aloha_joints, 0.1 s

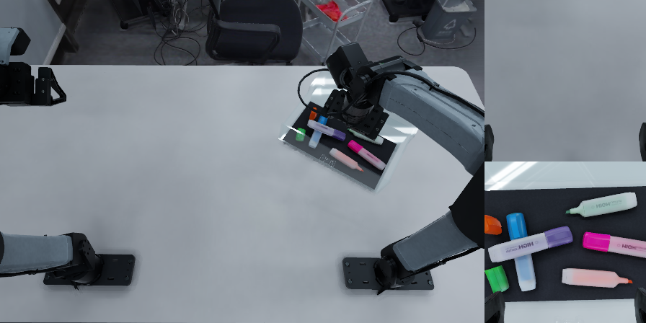R joints 22 93 76 -59 21 52, 340 -275 154, 35 -24 -90, -54 -84 2, 89. L joints 14 78 98 -84 7 11, 275 396 309, 45 -1 -90, 1 -100 2, 98. Camera -91 -9 733, 47 0 -88, 1 -100 0
[0.238, 1.354, 1.708, -1.474, 0.118, 0.190, 1.00, 0.388, 1.626, 1.334, -1.031, 0.365, 0.915, 0.91]

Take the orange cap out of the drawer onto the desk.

[0.238, 1.354, 1.708, -1.474, 0.118, 0.190, 1.00, 0.379, 1.675, 1.360, -0.991, 0.337, 0.875, 0.49]
